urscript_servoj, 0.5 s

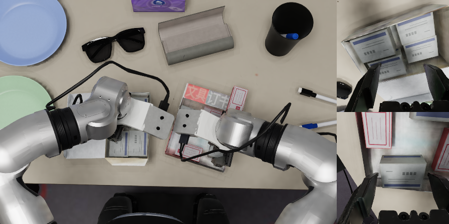R joints -89 -51 89 -10 62 67 24, 245 -116 29, 0 0 -100, 97 -24 0, 67. L joints -103 49 -96 -7 -26 45 -66, 276 86 78, -1 0 -100, -95 31 1, 57. Camera 94 -10 905, 24 1 -97, 3 -100 0
servoj([-1.5513, -0.8830, 1.5500, -0.1789, 1.0845, 1.1718, 0.4228]) # right
rq_move(47) # right
servoj([-1.7971, 0.8572, -1.6727, -0.1243, -0.4458, 0.7819, -1.1605]) # left
rq_move(76) # left

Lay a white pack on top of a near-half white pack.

servoj([-1.5517, -0.8804, 1.5500, -0.1782, 1.0838, 1.1725, 0.4177]) # right
rq_move(137) # right
rq_move(78) # left
